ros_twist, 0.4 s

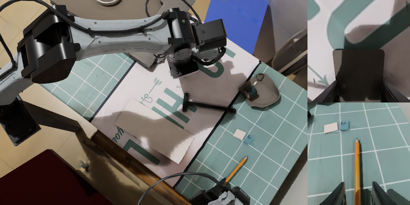R 349 -202 40, 82 16 -55, 20 -98 1, 29. L 453 124 14, 11 -4 -99, -32 -95 0, 45. Camera 253 -23 822, 9 13 -99, 81 -59 0

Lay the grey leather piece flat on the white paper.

right_twist: {linear: {x: 0.000, y: 0.000, z: 0.000}, angular: {x: 0.00, y: 0.00, z: 0.00}}
right_gripper: {position: 0.029}
left_twist: {linear: {x: 0.013, y: -0.005, z: 0.104}, angular: {x: -0.03, y: -0.08, z: 0.00}}
left_gripper: {position: 0.042}
